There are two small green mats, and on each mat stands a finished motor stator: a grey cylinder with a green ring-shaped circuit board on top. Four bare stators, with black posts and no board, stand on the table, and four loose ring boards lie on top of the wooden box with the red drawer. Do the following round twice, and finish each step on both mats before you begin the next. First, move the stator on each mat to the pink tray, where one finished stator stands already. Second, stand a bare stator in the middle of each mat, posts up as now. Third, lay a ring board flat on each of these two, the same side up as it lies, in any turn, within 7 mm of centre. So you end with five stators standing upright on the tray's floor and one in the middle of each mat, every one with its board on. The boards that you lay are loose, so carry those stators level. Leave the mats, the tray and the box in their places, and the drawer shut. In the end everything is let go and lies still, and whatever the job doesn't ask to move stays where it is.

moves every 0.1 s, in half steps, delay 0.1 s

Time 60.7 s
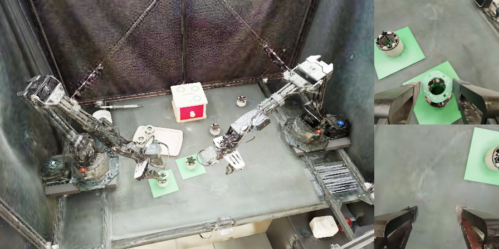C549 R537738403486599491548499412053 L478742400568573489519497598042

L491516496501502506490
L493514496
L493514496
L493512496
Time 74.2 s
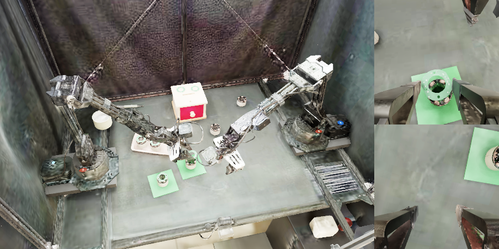C549 R537738403486599491548499412053 L507739422568573507493497600041

L494532490
L494530492
L494532492
L494530490
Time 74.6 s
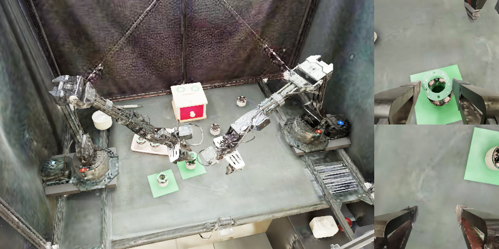C549 R537738403486599491548499412053 L507741422568573507493497600041

L494526492
L494522490
L494520492499502506490
L494520492
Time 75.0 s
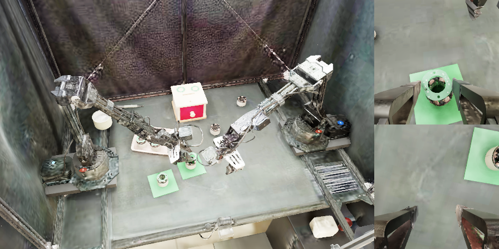C549 R537738403486599491548499412053 L507742422568573507493497600041

L494520492499502506490
L495518493
L495514495
L497510495
